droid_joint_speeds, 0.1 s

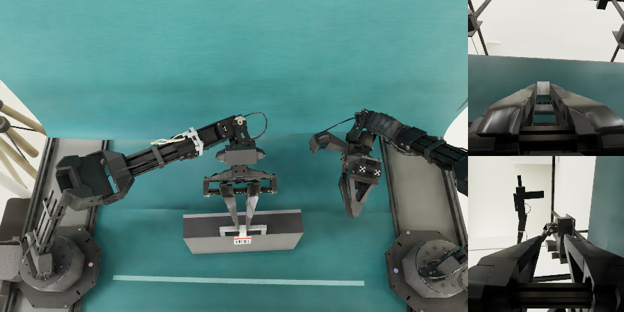R joints -58 8 27 53 118 -53, 97 -238 241, -96 23 -17, 18 2 -98, 24. L joints 29 35 -26 -69 112 105, 54 -2 266, -96 -6 -27, -7 100 3, 13. Camera -147 -4 1031, 42 3 -91, 2 -100 -2

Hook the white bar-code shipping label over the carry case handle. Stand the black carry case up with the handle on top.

[0.01, 0.01, -0.01, 0.01, 0.00, 0.01, 0.60, 0.00, 0.01, 0.00, 0.00, 0.00, 0.01, 1.00]
